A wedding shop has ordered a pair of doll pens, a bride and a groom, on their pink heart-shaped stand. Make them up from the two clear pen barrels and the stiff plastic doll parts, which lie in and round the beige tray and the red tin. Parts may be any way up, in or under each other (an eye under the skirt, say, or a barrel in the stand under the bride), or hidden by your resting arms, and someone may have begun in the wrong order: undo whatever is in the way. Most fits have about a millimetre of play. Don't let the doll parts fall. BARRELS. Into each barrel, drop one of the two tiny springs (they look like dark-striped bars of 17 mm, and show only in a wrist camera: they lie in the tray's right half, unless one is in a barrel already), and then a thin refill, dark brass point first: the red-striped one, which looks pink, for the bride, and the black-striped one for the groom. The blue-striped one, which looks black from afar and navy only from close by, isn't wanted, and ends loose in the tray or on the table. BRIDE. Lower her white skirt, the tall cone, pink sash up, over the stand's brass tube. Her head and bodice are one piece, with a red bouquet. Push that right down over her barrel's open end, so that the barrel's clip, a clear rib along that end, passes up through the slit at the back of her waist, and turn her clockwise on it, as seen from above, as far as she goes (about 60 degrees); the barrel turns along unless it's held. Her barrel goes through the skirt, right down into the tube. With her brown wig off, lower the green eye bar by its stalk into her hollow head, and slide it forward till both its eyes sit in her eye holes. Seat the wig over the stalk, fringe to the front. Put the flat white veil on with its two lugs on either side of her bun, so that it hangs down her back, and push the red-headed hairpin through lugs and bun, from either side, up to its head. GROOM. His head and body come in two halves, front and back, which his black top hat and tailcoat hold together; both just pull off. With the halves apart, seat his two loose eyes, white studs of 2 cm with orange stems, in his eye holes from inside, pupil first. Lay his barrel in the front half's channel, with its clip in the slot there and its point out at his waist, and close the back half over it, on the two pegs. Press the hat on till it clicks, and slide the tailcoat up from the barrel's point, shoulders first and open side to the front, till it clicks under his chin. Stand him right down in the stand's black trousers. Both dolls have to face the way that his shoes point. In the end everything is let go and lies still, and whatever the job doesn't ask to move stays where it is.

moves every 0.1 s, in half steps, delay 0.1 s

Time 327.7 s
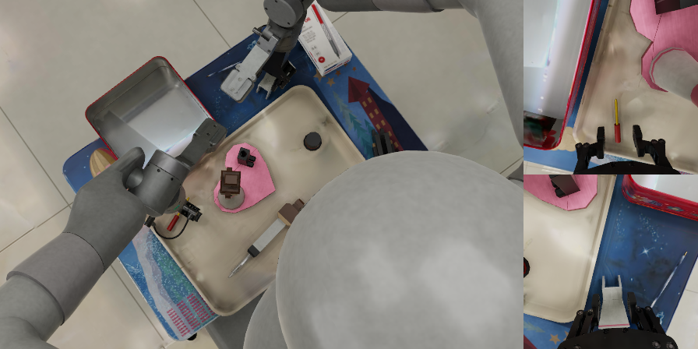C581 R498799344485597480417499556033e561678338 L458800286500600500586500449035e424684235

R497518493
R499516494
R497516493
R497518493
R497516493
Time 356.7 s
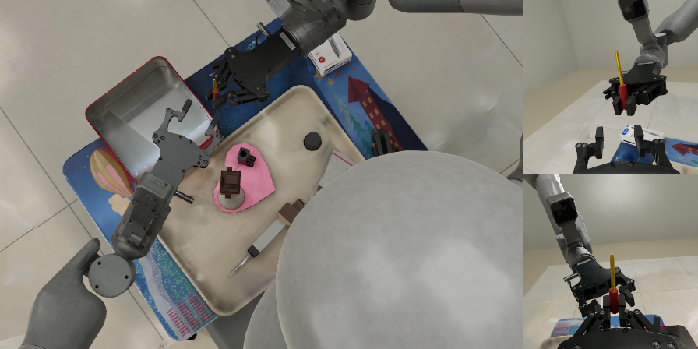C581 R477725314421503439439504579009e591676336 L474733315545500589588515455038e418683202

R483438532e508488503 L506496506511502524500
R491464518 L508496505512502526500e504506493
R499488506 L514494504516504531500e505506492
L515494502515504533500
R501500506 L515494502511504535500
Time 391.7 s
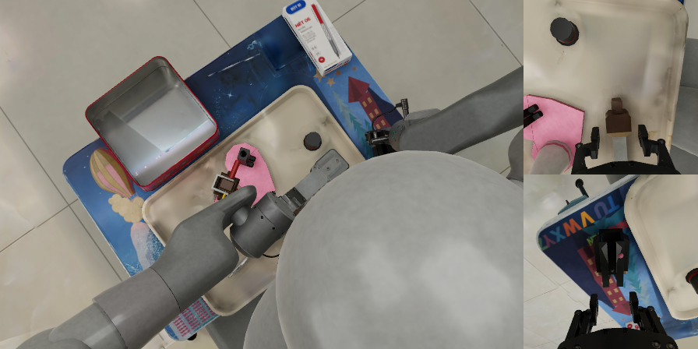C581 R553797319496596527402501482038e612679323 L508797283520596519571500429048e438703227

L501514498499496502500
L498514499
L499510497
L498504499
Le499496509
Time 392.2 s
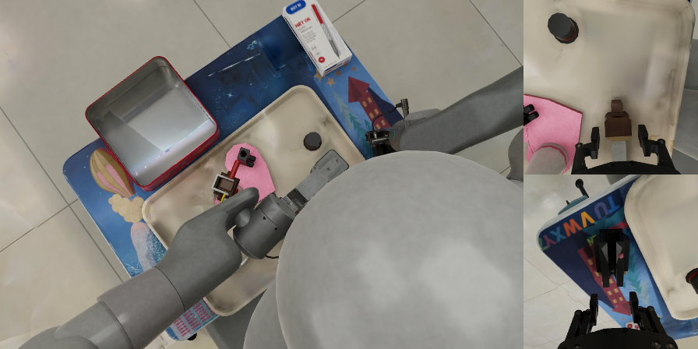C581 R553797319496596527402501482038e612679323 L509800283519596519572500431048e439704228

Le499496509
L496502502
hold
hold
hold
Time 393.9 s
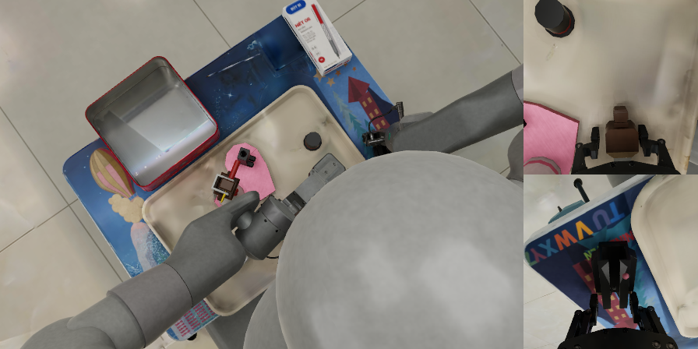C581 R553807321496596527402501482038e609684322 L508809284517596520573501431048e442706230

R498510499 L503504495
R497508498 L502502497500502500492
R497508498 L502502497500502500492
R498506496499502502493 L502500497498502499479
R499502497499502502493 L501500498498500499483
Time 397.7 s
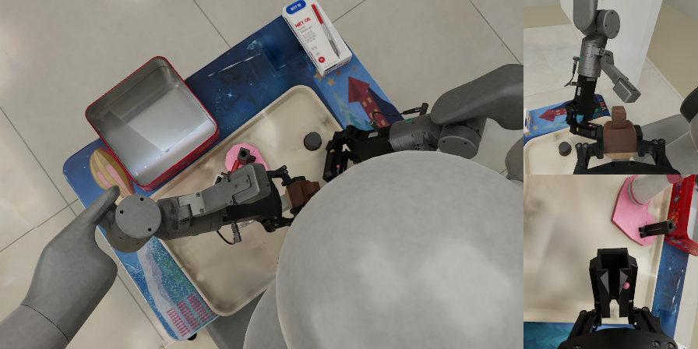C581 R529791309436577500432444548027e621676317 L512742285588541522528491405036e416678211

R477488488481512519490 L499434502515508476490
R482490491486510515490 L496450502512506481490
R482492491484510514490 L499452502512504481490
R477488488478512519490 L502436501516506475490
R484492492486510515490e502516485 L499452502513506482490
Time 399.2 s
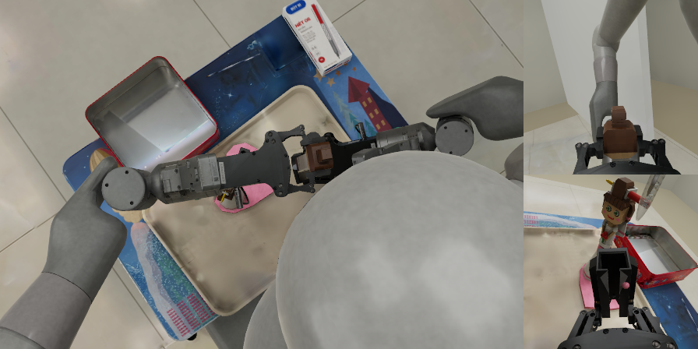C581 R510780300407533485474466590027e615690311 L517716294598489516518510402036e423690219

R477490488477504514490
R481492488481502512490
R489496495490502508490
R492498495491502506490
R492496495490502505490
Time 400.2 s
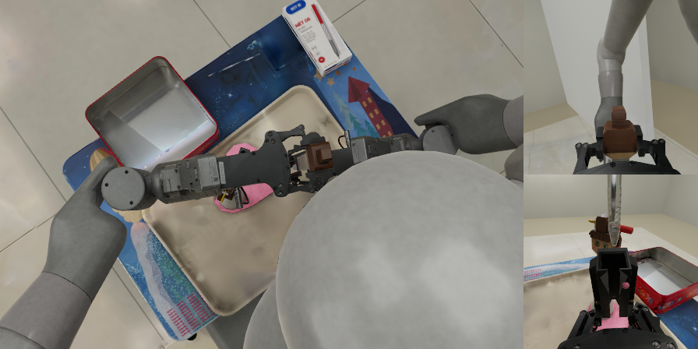C581 R503776296402512484482488598027e608700307 L517716294598489516517510402036e423690219

hold
hold
hold
hold
R500490500500500500505
R497480501
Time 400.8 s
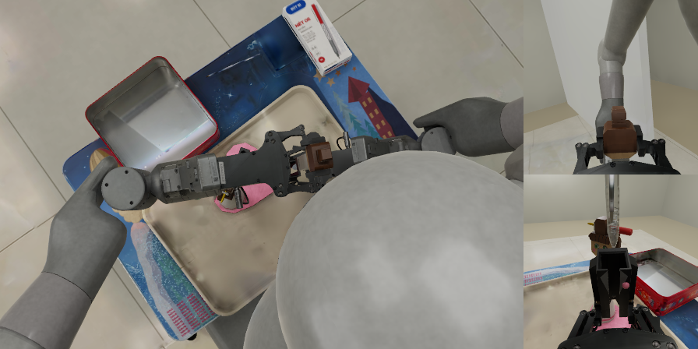C581 R502776296402510484483489598027e608700306 L517716294598489516517510402036e423690219

R504468500
R508458498
R511454497
R509454496
R511454497e531470500
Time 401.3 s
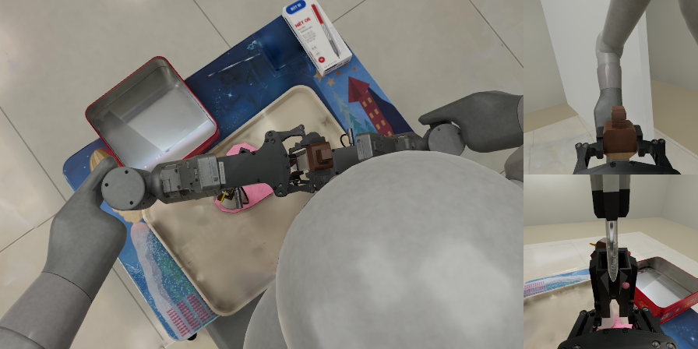C581 R503766295402510484483489598027e613694308 L517716294598489516517510402036e423690219

R512454496e532470499
R509472496
R504492498
hold
hold
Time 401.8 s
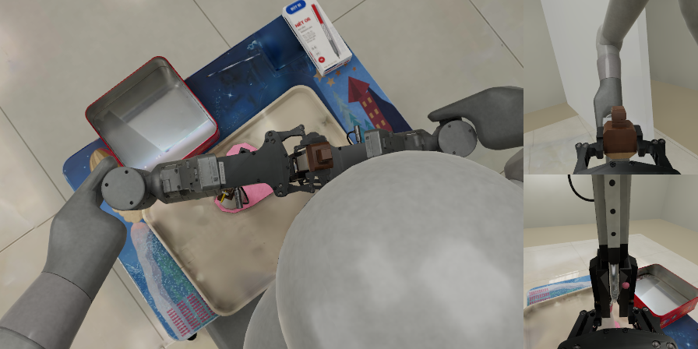C581 R505759294402510484483489598027e618689309 L517716294598489516517510402036e423690219

hold
R502500501
R503498502501500503500
R503494502
R502494501
R501492498
R501494498
R501494498
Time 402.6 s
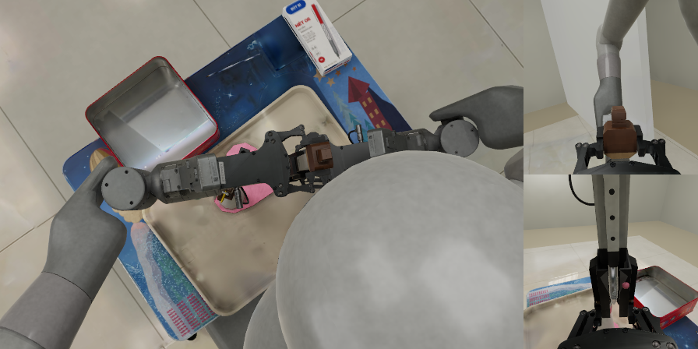C581 R505758295402509484483488598027e619688309 L517716294598489516517510402036e423690219

R502494501
R502496501
hold
hold
hold
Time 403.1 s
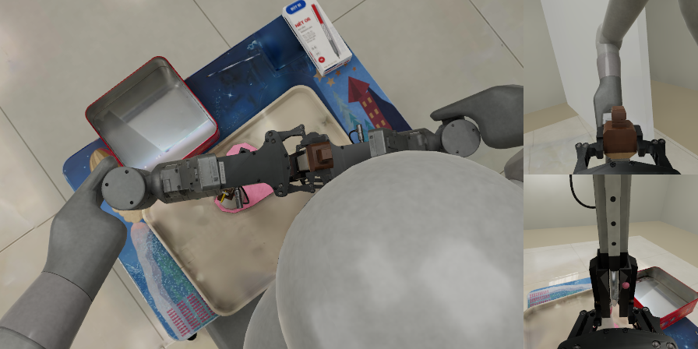C581 R505757294402509484483488598027e619687309 L517715294598489516517510402036e423690219

R503486499
R506472499
R507466497
R507468497
R507468497
R507466497
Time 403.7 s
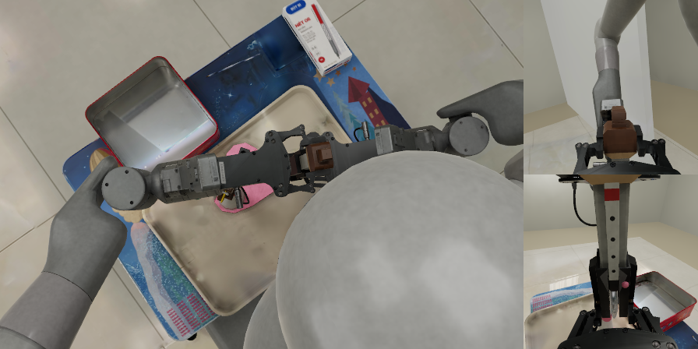C581 R507750294402509484483488598027e622682310 L517715294598489516517510402036e423690219

R507466497
R507468497
R505474496
R504482498
R504484498
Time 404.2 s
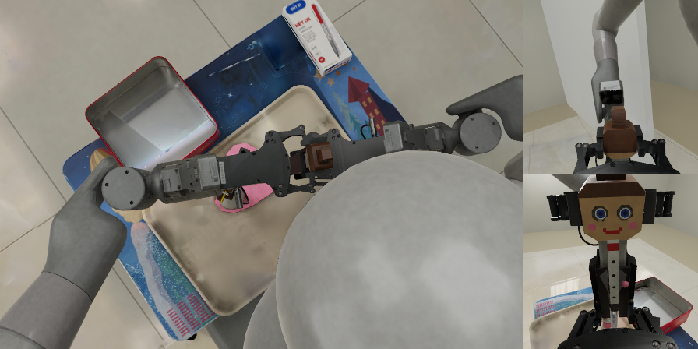C581 R508742293402509484483488598027e625676312 L517716294598489516517510402036e423690219

R504484498
R504484498
R504484498
R504484498
R504484498
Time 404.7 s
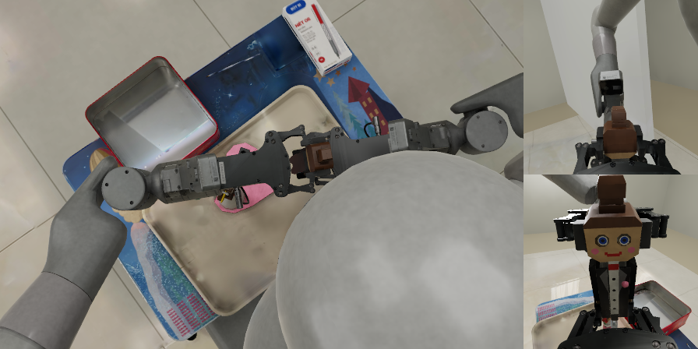C581 R509738293402509484483488598027e626672312 L517716294598489516517510402036e423690219

R504484498
R504484498
R501486498
R499490497 L499504502
R498492496 L497506501
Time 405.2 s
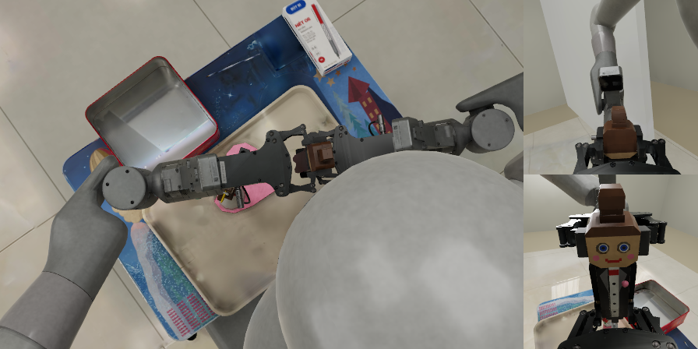C581 R510736293402510485483488598027e627669313 L518715294598488516517511402036e423690219

R497492498 L497506501
R497492498 L497506501
R497492498 L497506501
R498492499 L497506501
R498492499 L497506501
R498492499 L498506499
R498494499 L498506499
R498494499 L498506499
R498494499 L497506501
R498496499 L497506501
R499496497 L498508499
R499496497 L498508499
R499496497 L498508499
R499498497 L498508499
L498508499
L498508499
R497504498 L498508499
R496510500 L498508499
R497516501 L498508499
R500514500 L500508500
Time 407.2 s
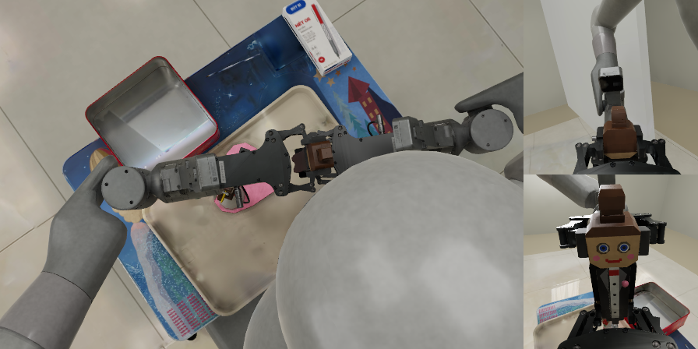C581 R509735293402509485484488598027e627670313 L517714294598488516517511402036e423690219

R502512501 L500506500
R502512501 L503504499
R502512501 L503504499
R502512501 L501504498
R502510501 L502504501
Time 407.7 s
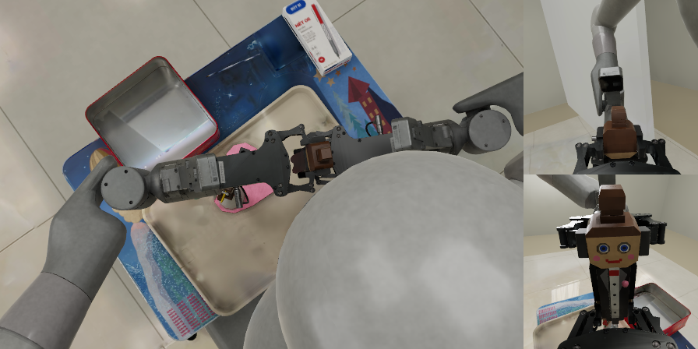C581 R509736293402508484483488598027e627671313 L517715294598489516517511402036e423690219

R502508501
R503508502
R502506501
R502504501
R502504501
R502504501
hold
L500498500501500498514
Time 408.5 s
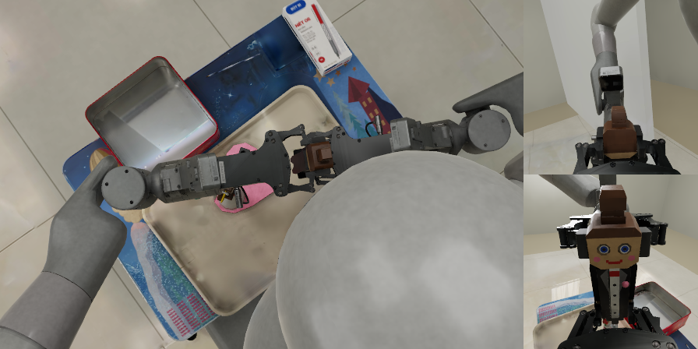C581 R509737293402509484483488598027e627671313 L517716294598489516517510402036e423690219

L500498500501500498513
L501498498500500500510
L501496498
hold
hold
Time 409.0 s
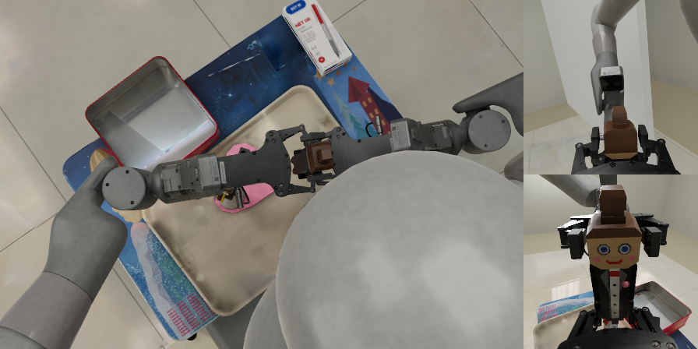C581 R509737293402509484483488598027e627671313 L518716294598489516517510402048e423690219

hold
L471502494
L443506490
L428510490500498504500
L426506489497498508500
L437504491496498510500
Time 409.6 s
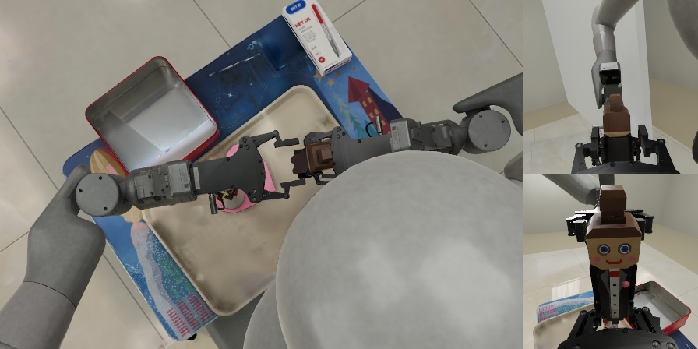C581 R509737293402509484483488598027e627671313 L507716292598490517518510402048e420687215

R518500523498504496500 L439504492495498511500
R537500549497510493500 L434502489494498513500
R547500557498512492500 L428502488495496516500
R530500538499508494500 L453500492497498512500
R502500539499508494500 L454500490495498511500
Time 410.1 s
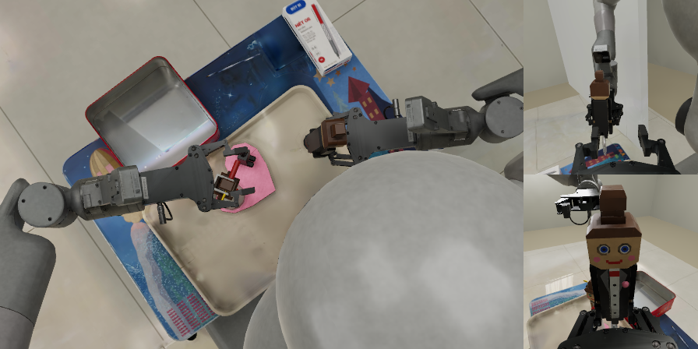C581 R516737302401513491489491599027e628665314 L490718290598502520519507402048e416679209

R483498553497514493500 L440504486493498515500
R475494562498516492500 L426506487494498517500
R485494535500508496500 L455502493498498511500
R468508518501508498500 L464524497495496511500
R448526515498514496500 L462546493492496516500e493482500
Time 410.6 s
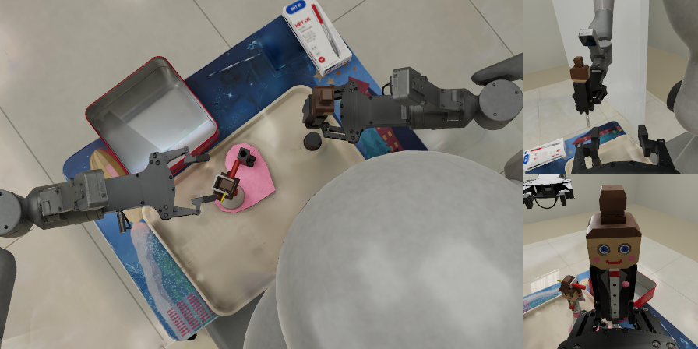C581 R512738312402519501500494600027e628664314 L478719287597513521521505402048e414673204

R436526516497516498500 L453556492492494521500e493480500
R460512511499508502500 L470534495494496513500
R469524500499508502500 L485540498496496510500
R467548493498512499500 L489562498494494513500
R458556483497512501500 L490572496493494515500
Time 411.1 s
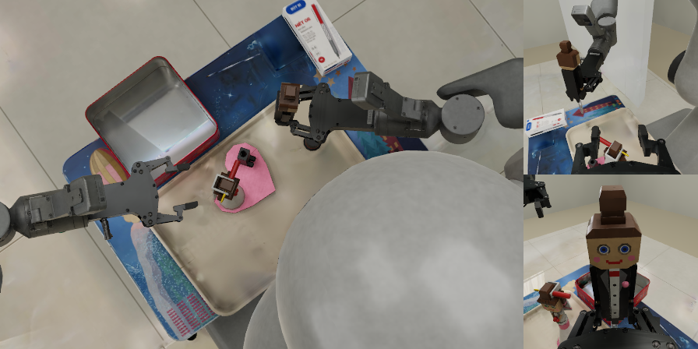C581 R501746315403521512511495599027e624676313 L470731286593527524524503403048e413671204

R474538489498508499500e485552474 L494548499495496508500
R475538487498508499500e484548469 L494546499496496507500
R469550490498512499500 L491564499494496513500
R461560483496514500500 L490574496493496515500
R474538489498508499500 L495548497495496508500
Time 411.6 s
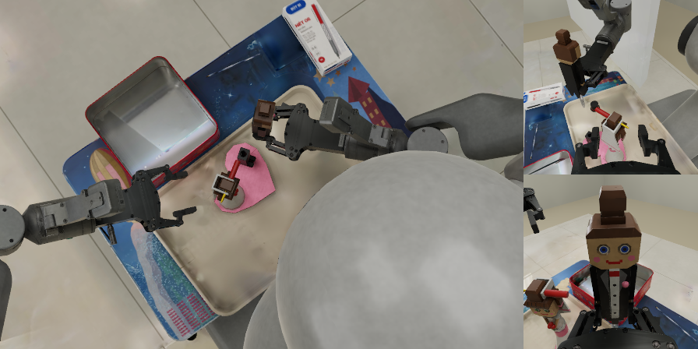C581 R493759312405523522522497598027e618692306 L468746285588539526527502404048e414674206

R476540485498508499500 L495548497495496508500
R470552488498512499500 L490564496494494513500
R463556479497512501500 L492568495494494513500
R475538487498508499500 L496548495495496508500
R490514494 L497540498496498507500
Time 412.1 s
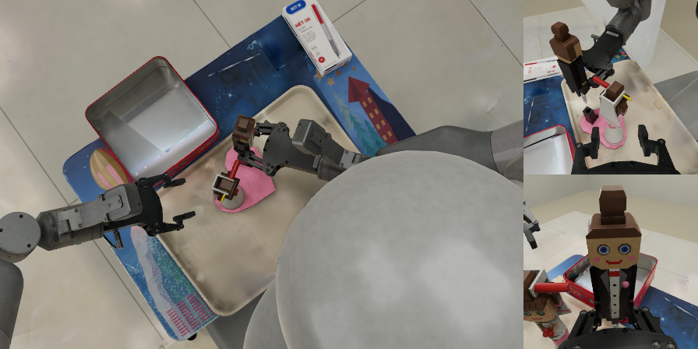C581 R486771309408524530531499595027e609703299 L466760285583548528531501405048e415677207

L494540499496498507500
L495538497496498507500
L497530498496498507500
L498524499
L498520499498498503500
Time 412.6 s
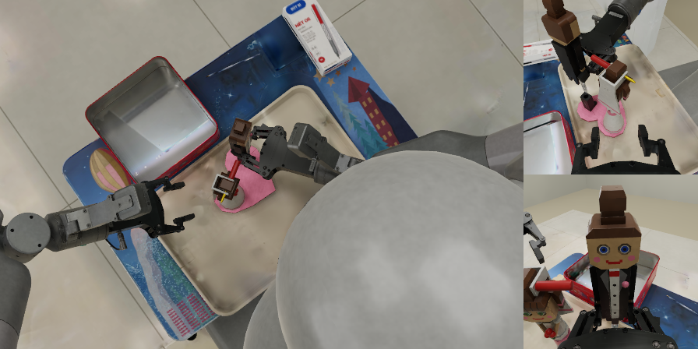C581 R485772309408525531532499595027e608705298 L464768285580554528533500405048e416679209

L498520496
L499516497498498503500
L499516497
L501514498
L499514497499500502500
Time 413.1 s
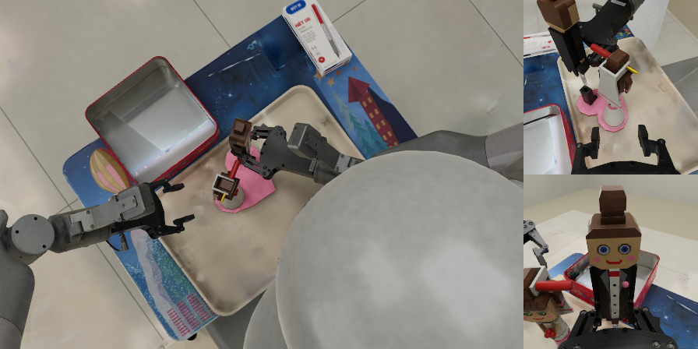C581 R485772309408525531531499595027e608705298 L464772285578556528534500406048e416680210

L499510497
L501506498
L501504498
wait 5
R497506501502500504500
R497510501505500508500
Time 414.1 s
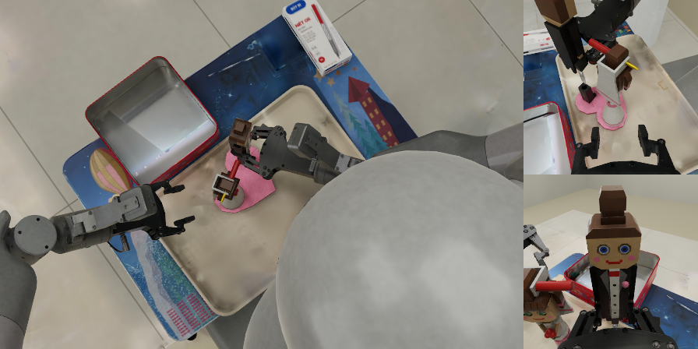C581 R485772309408524531531499595027e607705297 L464774284577557528534500406048e417681210

R498508499503502507500
R499504497
R499502497
R500502496
R500502496
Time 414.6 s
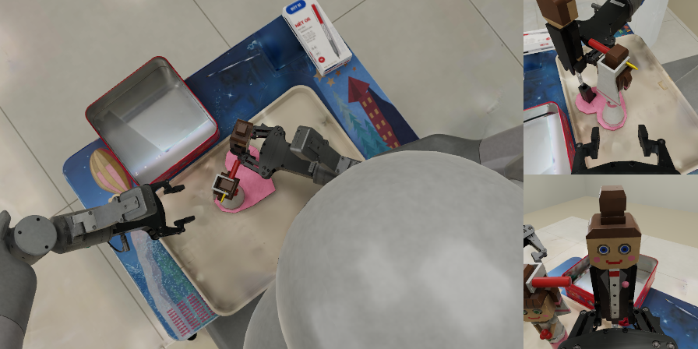C581 R485773309407520532532498595027e606706296 L464774284577557528534500406048e417681210

hold
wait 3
R500502500
R500504500
R500506500
R500506500
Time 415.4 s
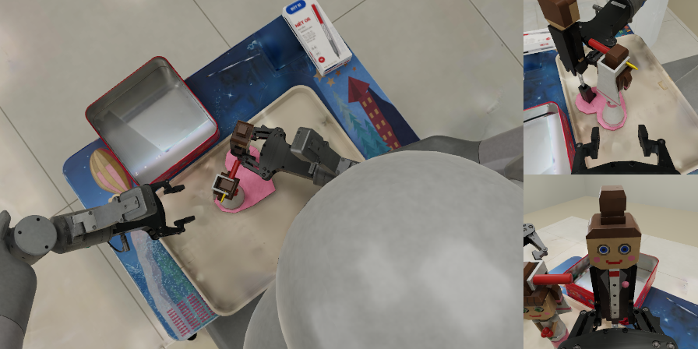C581 R485774309407520532532498595027e605707296 L464774284577557528534500406048e417681210

R500508500
R500508500
R500506500
R497504501
R497506501
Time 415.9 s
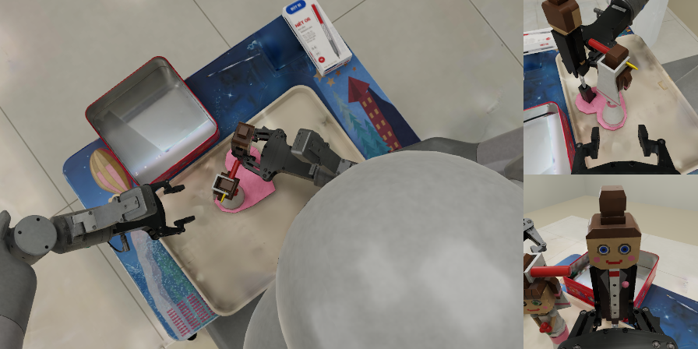C581 R485776309408520532532498595027e605707295 L464774284577557528534500406048e417681210

R497506501
hold
hold
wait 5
R500516500499500497500
R500532500
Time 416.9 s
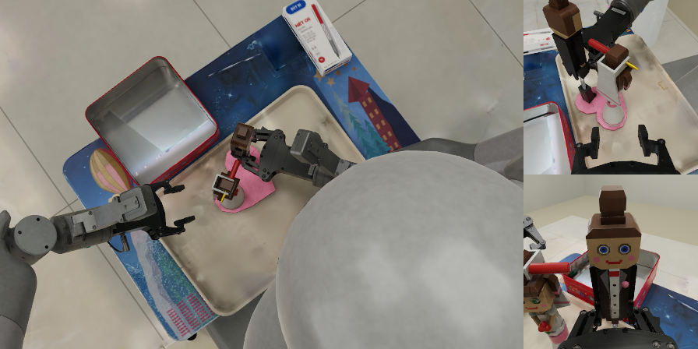C581 R485777309407520532532498595027e603708295 L464774284577557528534500406048e417681210

R502538501498500496500
R501536503
R501524503
R500520500
R500520500498502499500
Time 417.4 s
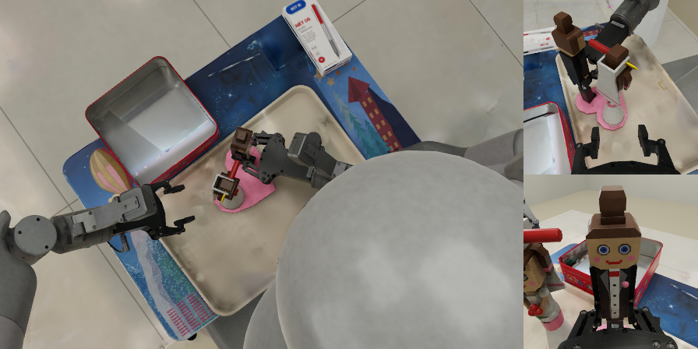C581 R485785309408522531532498595027e600710293 L464774284577557528534500406048e417681210

R501518503
R501516503499500497500
R501514503
R500512500
R500508500
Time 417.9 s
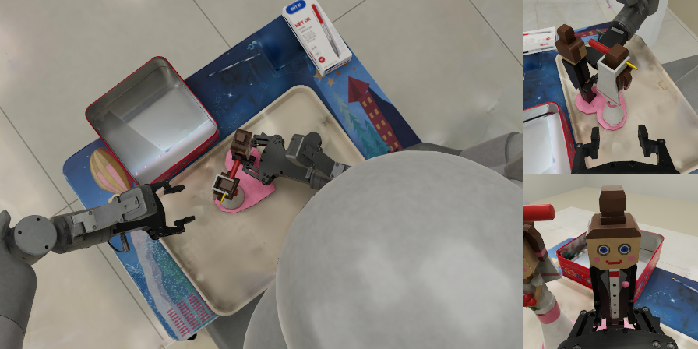C581 R485789309408524531532498595027e597712293 L464774284577557528534500406048e417681210

R500508500
R502508501
R502506501
hold
hold
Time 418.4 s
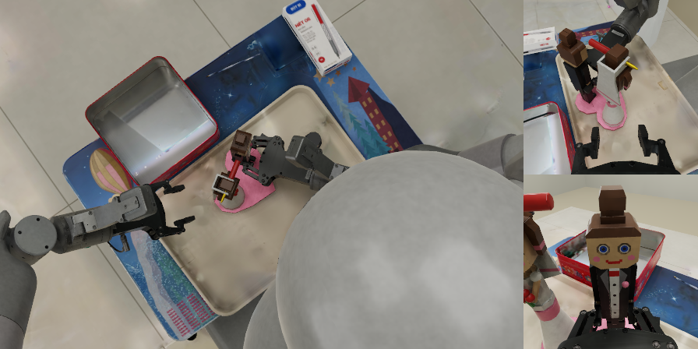C581 R485790309408523531532498595027e596712292 L464774284577557528534500406048e417681210

hold
R502502501498500499514
R502502501498500499512
R502500501500500500509
hold
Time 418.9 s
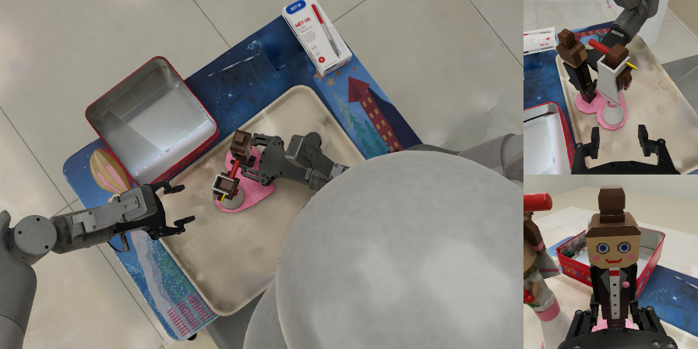C581 R485790309408524531532499595037e596712292 L464774284577557528534500406048e417681210

hold
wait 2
R521500492
R545500485
R558506482497502493500
R558506487495502490500
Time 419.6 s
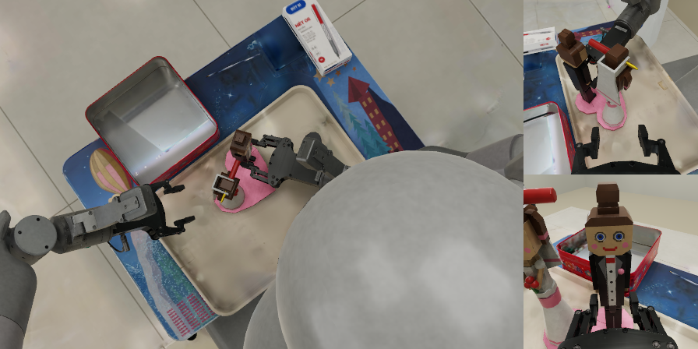C581 R491790307408524532532498595038e600711292 L464774284577557528534500406048e417681210

R550506499491504480500
R546510510488508471500
R540504516485508472500
R539504517485508472500
R539504517486508470500
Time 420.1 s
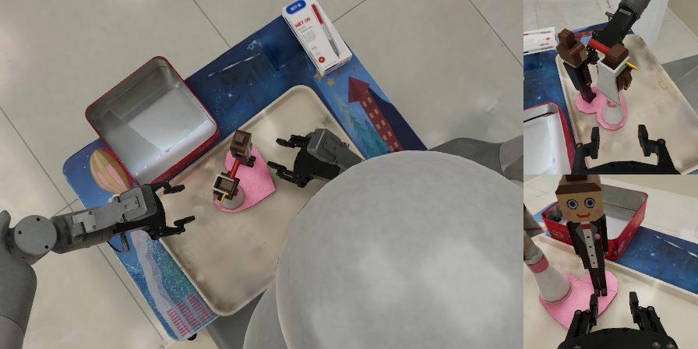C581 R503793309418547533537500593038e611703296 L464774284577557528534500406048e417681210

R537502516486508470500
R536502518488508471500
R537502521488508471500e518478509
R519498514493504484500e512488500
R517498511494504487500
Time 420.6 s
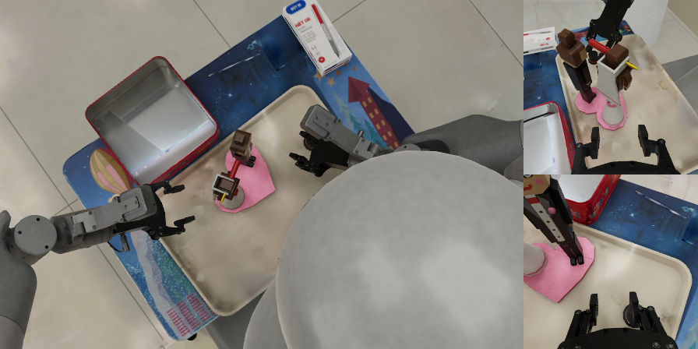C581 R513795313437571531544500590038e617696301 L464774284577557528534500406048e417681210

R524506508490504482500
R521500515492506483500
R509498513496504491500
R506498509497502493500
R512500507496502491500
